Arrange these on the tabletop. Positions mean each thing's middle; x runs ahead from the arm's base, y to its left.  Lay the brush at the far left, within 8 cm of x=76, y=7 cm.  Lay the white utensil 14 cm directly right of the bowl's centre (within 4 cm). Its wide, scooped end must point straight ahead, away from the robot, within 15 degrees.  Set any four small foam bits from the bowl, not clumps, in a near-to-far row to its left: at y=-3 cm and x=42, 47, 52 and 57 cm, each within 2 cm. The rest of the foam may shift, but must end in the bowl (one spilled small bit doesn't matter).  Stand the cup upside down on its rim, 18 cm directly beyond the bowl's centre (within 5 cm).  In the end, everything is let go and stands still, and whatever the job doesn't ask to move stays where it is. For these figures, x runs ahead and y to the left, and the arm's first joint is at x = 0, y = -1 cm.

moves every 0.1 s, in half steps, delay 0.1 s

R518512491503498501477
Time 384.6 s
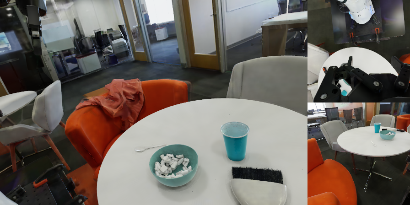C525 R407512393489592461445527579089e349442321

R537522483503496501477
R561536472506492501479
R577546464507490500489
R578546462507490500500
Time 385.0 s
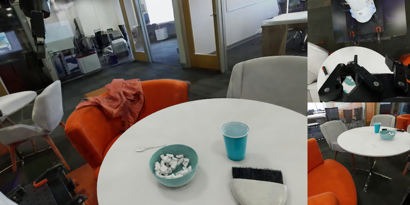C525 R412516390489592463443525578065e349442320

R579546460507490500500
R580546461507488500500
R583548459507488500500
R564538470507490500500
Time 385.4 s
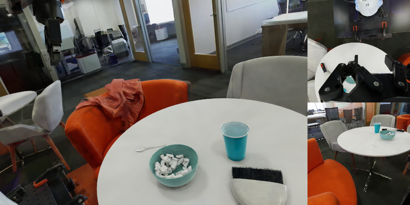C525 R423523384489593465440522577065e351442320

R566538469507490500500
R569538466506490498500
R578544462506488498500
R564536470506490498500
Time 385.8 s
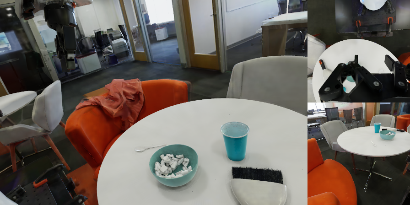C525 R431528380490594468437519575065e353441321

R566538469507490500500
R572540467506488498500
R580544461506488498500
R564536467504490499500
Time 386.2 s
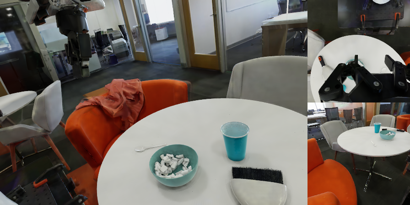C525 R442535375491595471434516573065e356441322

R566538466504490499500
R572540467506490498500
R580544461506488498500
R566536469504490499500
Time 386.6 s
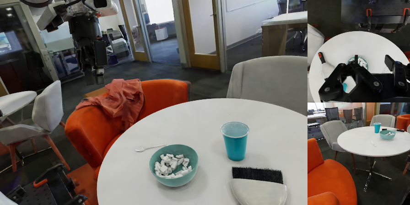C525 R450540371491596473431514571065e360440324

R567538467504490499500
R572538467506488498500
R583542462506488498500
R568532469503490498500
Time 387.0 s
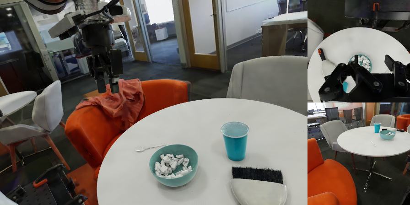C525 R459547366492597476428511569065e366440326

R572532467503490498500
R580534469503488498500
R589538465506488498500
R576530469503490498500
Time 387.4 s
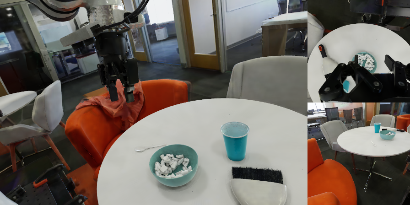C525 R466552362493597478426509566065e371440328

R579532467504490499500
R583534469504488499500
R590540466506488498500
R576532474504492499500
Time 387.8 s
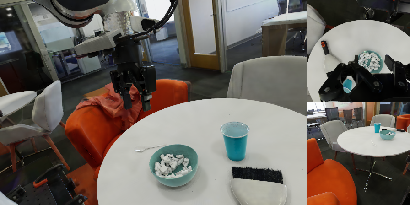C525 R476557357494598480423508563065e378441331

R576536474506492501500
R580536476507490500500
R589542472509490499500
R575534476507492500500
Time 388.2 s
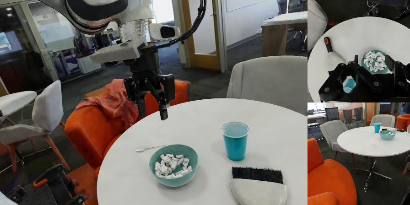C525 R485563352494598482420507560065e386443334

R576536474507492500500
R582538472509490499500
R590542469509490499500
R576534474506492498500
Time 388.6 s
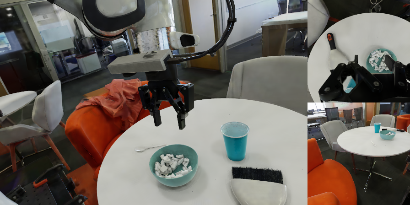C525 R494568348495599484418505557065e394446336

R579538474506492498500
R583540474508490497500
R590546469508490497500
R576536474506492498500
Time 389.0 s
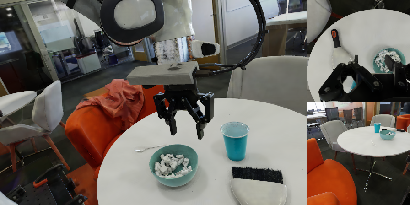C525 R503574343496599487416503554065e402450338

R578544472506490498500
R582548475508490497500
R588556473509488496500
R572546479508490497500
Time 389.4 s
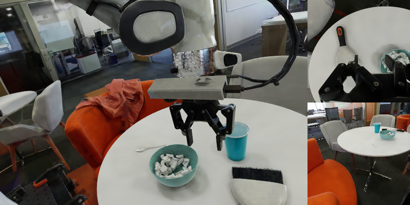C525 R512581338496599489413502550065e411455339

R572552479508490497500
R573558480508490497500
R578564477509488496500
R567554482508492497500
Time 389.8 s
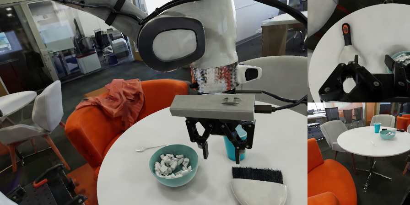C525 R519588334497600491411501546065e419462338

R564560481509492496500
R564566481509490496500
R566572480509488496500
R557560484509490496500
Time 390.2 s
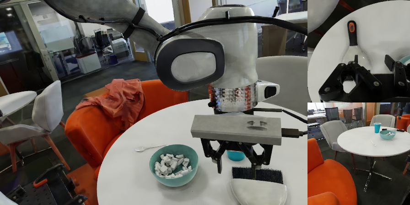C525 R526597331497600494409500543065e426469336

R553558486508492494500
R549552491508492494500
R544546495507494496500
R540542495507494496500
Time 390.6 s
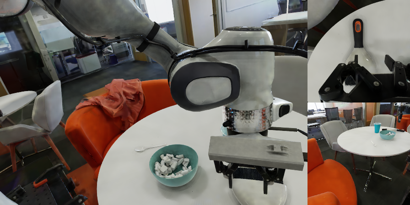C525 R530607328497600496408499539065e432477334

R538536496507494496500
R532524498507496496500
R529520497507496496500
R528516498504498495500
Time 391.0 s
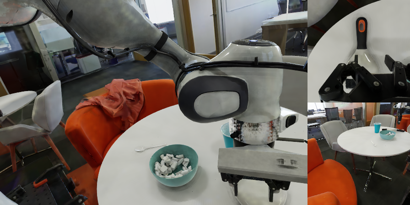C525 R532611327497600497407499537065e434480333

R526518500504498495500
R526520500504496495500
R526522500507496496500
R525518498507496496500
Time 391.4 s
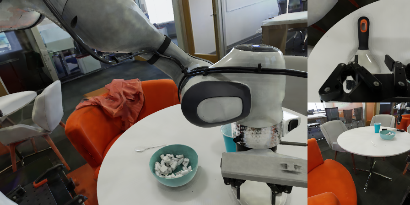C525 R533613326498600498407499536065e435482333

R523512499505498497500
R522506500504498495500
R520502501504500495500
R518502502504498495500
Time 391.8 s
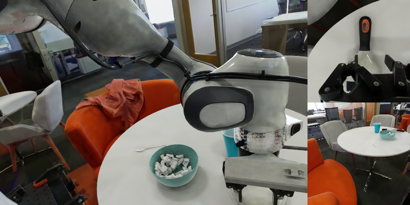C525 R534615326498600498407499536065e436484332

R518502502
R518502502
R516502502
R517502501
R517502501
R517502501
R517502501
R517502501
R513502501
R510502501
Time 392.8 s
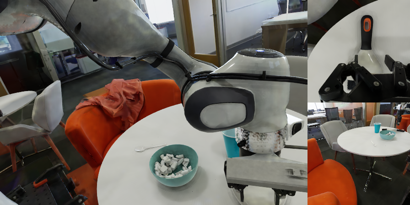C525 R536615326500600499406500535065e436484332

R506502501
R504500502
R502500503
hold
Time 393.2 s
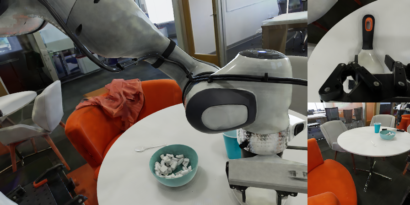C525 R536615326500600500406500535065e437485332

hold
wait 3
R499518496
R497536492
R495560489
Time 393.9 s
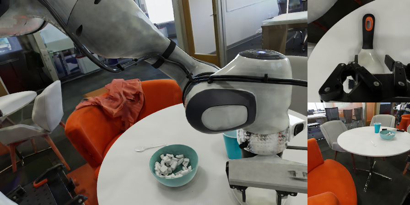C525 R536617326500600500406500535065e437486331

R497572488
R498566489500498500500
R501556494
R505544497
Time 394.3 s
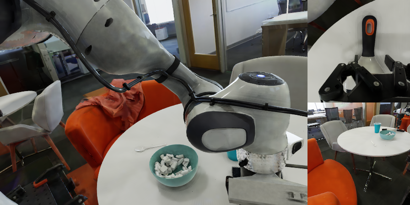C525 R535627324500600500406500535065e440491331

R507534500
R506528501
R506520501
R504518499
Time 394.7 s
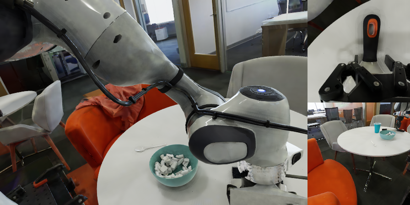C525 R535632324500600500406500534065e441495330

R504518499
R503518501
R503520501
R503516501
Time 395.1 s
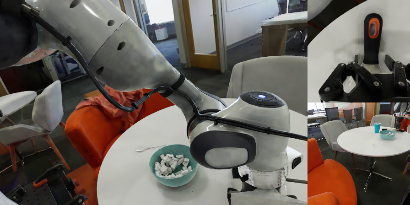C525 R535634324500600500406500534065e442497330

R503510501
R503504501
hold
hold
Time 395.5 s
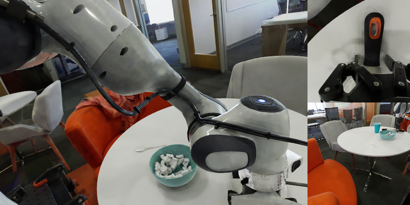C525 R535636324500600500406500534065e442498330

hold
hold
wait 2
R499500498501500502460
R499500498501500502460
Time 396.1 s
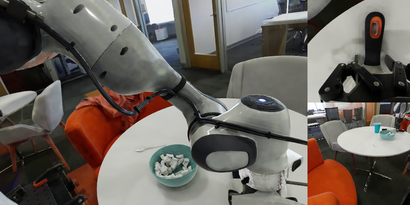C525 R536636324500600500406500534064e442498330

R499500498500500500460
R497500499498500501460
R498500501498500501460
R498500501498500501461
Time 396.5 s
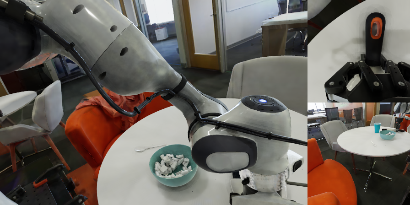C525 R536636324500600500406500534039e442498330

R498500501498500501461
R498500501498500501461
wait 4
R498476501
R497452499
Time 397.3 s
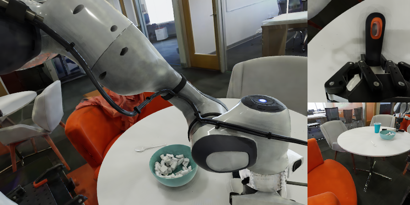C525 R536636324500600500406500534039e442498330

R496410498
R494372494
R486340493
R476322492499500506462
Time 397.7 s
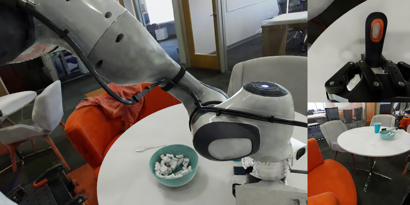C525 R539627325502600501406502534037e440494330

R462320501499502506464
R453324509499504506464
R441366534497506507464
R432406557497508507490
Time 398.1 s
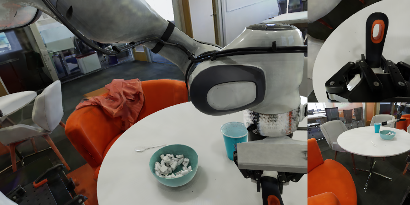C525 R540600327502600501406502534037e434479331

R428438572496510505490
R436464552496508505490
R436476552496508505490
R439482553497510502490
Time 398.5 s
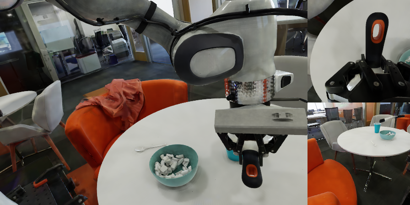C525 R535594338501600501407500536036e429473334

R439484560497510502490
R448482549497508499490
R452482554496508498490
R452482558498510497490
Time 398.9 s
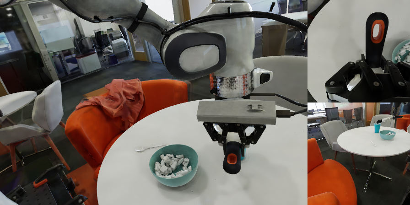C525 R529595350498600501408498539036e426470339

R449482568498510497490
R455482551498508497490
R454482554498510497490
R453482560498510497490
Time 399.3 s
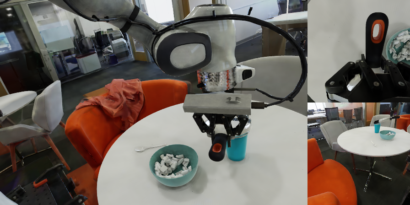C525 R524595361498600501410498543036e424468343

R452482568498510497490
R457482555498508497490
R456482556499508496490
R455482559499510496490
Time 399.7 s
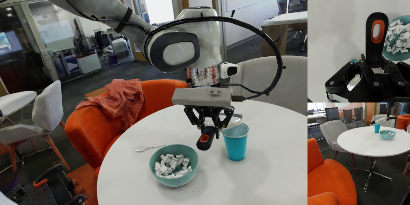C525 R520595371498600500411498545036e422467346

R452482565499510496490
R459482551498508497490
R457482555498508497490
R457482558498510497490
